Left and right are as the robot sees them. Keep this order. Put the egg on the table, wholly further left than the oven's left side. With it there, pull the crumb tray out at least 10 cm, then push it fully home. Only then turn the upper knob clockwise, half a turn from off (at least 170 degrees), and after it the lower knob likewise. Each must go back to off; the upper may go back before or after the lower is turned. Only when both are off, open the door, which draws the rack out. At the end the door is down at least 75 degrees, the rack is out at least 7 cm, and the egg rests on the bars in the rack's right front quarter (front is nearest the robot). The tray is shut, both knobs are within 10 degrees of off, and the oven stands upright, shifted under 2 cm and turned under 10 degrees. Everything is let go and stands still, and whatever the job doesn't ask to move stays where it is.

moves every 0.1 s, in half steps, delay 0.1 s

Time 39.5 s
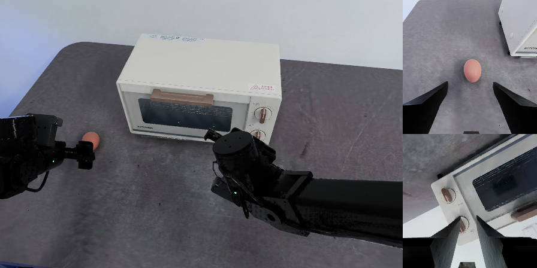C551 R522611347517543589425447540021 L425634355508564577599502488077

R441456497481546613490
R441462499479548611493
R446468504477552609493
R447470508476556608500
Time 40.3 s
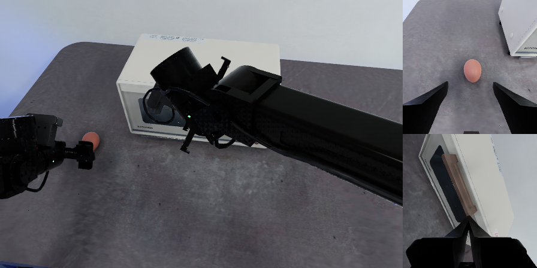C551 R506597352496571570552441562000 L425634355508564577599502488077

R477506527472570584500
R483512528471568576500
R489518525475558561500
R494520521478550549500
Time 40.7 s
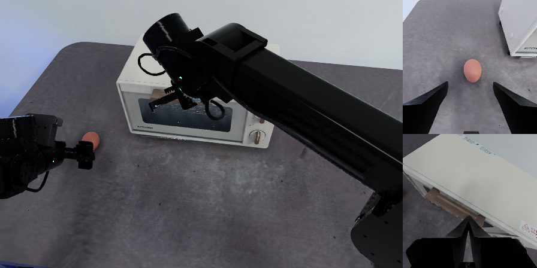C551 R502599357487577562593487535000 L425634355508564577599502488077

R497514510487528528500
R498510502493512513500
R498504498
hold
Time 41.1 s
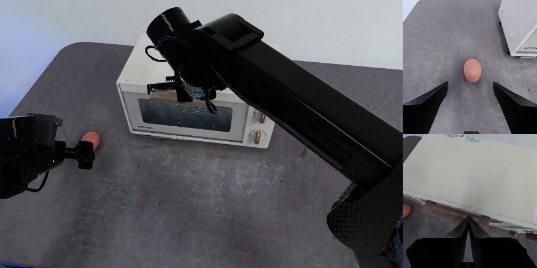C551 R501601358486580558598504518000 L425634355508564577599502488077

hold
R496494502
R496496502
R498500500
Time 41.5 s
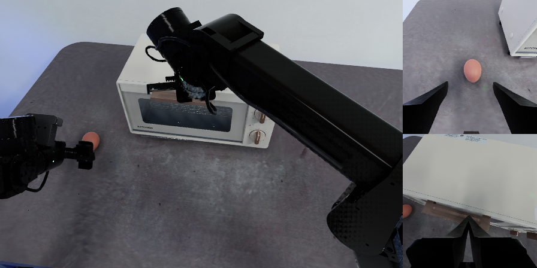C551 R501601358485579559598505518000 L425634355508564577599502488077

hold
hold
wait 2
R500516504
R501534508
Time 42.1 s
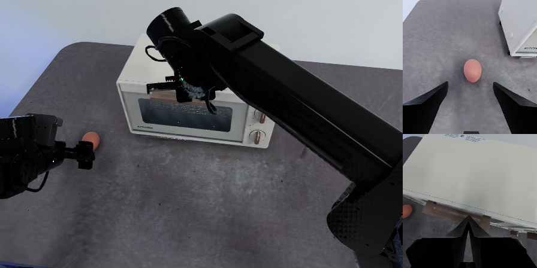C551 R501602358485580558598505518000 L425634355508564577599502488077

R501532508
R501520506
R501522492
R502522482
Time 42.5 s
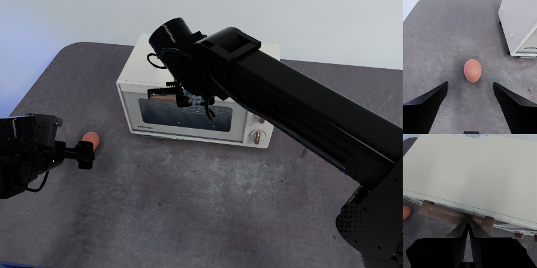C551 R500605359483578561598507518000 L425634355508564577599502488077

R499528454497498494500
R493534426497498494500
R494534436495498495500
R495540440504498498500
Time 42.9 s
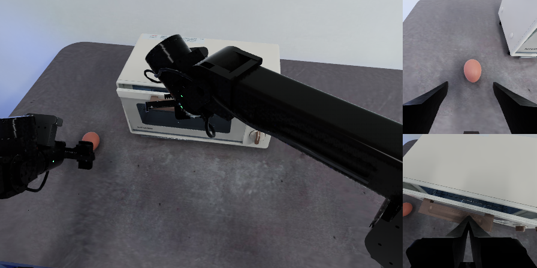C551 R499607350485576563598505518000 L425634355508564577599502488077

R495542440514500500500
R494538452512500499500
R497542460516502498500
R500544462525504503500
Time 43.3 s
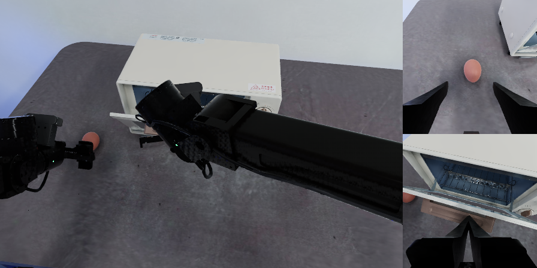C551 R497614339482570569598505521000 L425634355508564577599502488077

R502538470520504502500
R503542475520504502500
R503546477527506503500
R504536485522506501500
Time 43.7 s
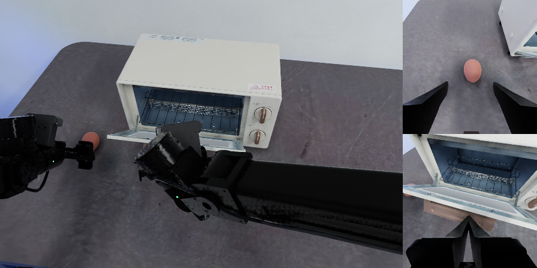C551 R496625330480561577597504523000 L425634355508564577599502488077

R507538491524506501500
R509542493531508504500
R510532497527508503500
R510532503529510503500
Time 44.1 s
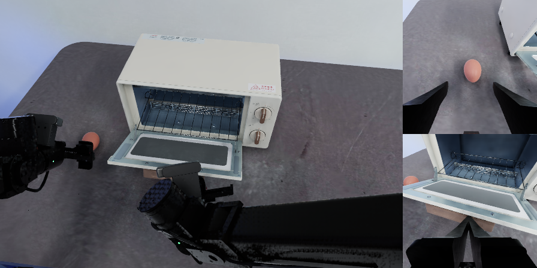C551 R496637325478552582597502525000 L425634355508564577599502488077

R511536505535510504500
R511530505529510505500
R511518511525510505500
R510516513525510507500
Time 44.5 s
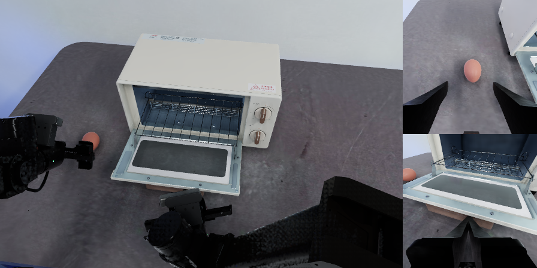C551 R496647324478539589597499524000 L425634355508564577599502488077

R508510499519508506500
R506490485513508505500
R502474464506506499500
R498458446
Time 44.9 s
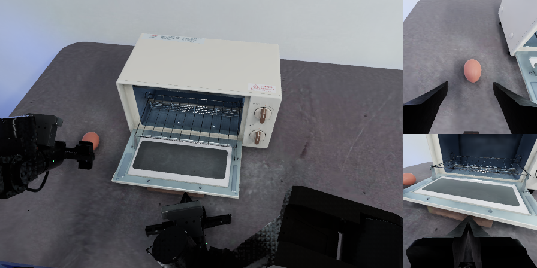C551 R496648321479531593598500522000 L425634355508564577599502488077

R527456459500502500515
R562466479496502498515
R568476492496504496510
R566482494496502496519
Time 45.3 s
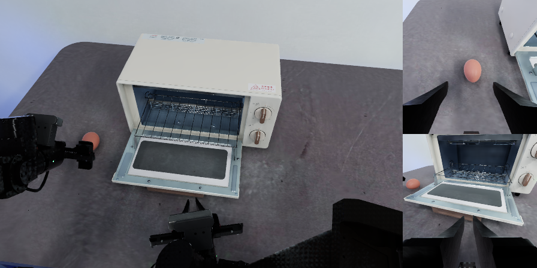C551 R503640316480532593598501521015 L425634355508564577599502488077

R570488494496500496518
R572488496496500498509
R572486496496500498518
R572484496494498499518
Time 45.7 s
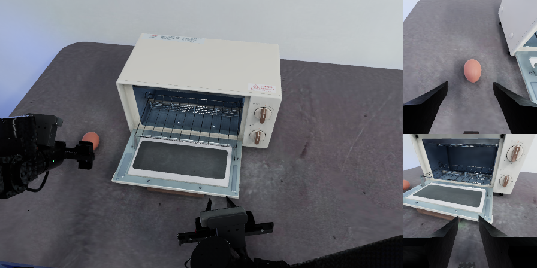C551 R517637314481534592598501520040 L425634355508564577599502488077

R572486498494498497509
R568482498496498496520
R566476498496498496519
R560474499498498496510
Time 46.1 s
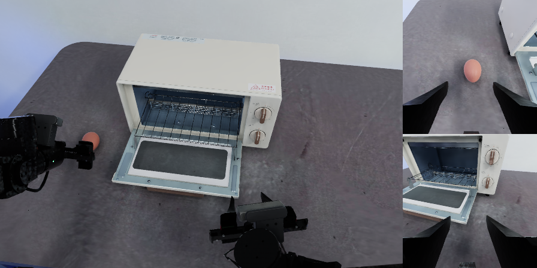C551 R530632314480537591598503520067 L425634355508564577599502488077

R540486499497498494500
R551472502497498494520
R571446506498498496520
R551462504500498496511
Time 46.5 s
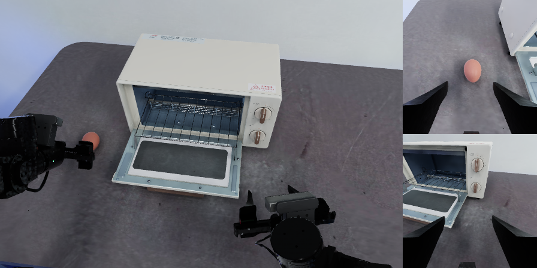C551 R542624315481536591598504519087 L425634355508564577599502488077

R516496498497496492500
R500508496497496494500
hold
hold
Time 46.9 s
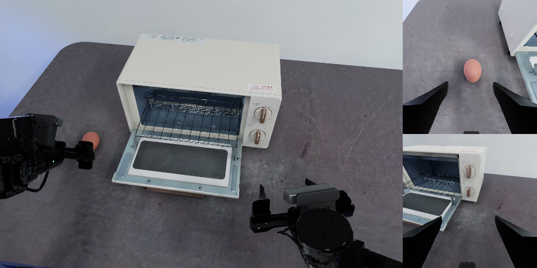C551 R544623315480538590598502521087 L425634355508564577599502488077

hold
hold
hold
hold
